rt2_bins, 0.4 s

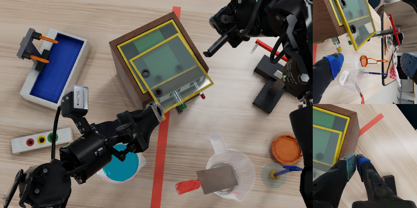R 468 -68 229, 34 45 -83, 80 -60 1, 0. L 292 28 212, 70 -60 -39, 1 -54 84, 77. Camera 132 -12 818, 28 4 -96, 13 -99 0

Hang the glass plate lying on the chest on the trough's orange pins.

0 128 128 128 128 128 128 255 122 122 118 88 143 168 48
